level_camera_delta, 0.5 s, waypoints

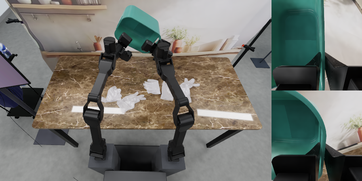R 123 580 726, -9 11 99, 87 50 2, 2. L -59 567 738, 38 11 92, -51 85 11, 3. Camera 984, 1 83 56, 100 -1 0

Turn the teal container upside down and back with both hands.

R502619423428500504498 L505620430429501505497
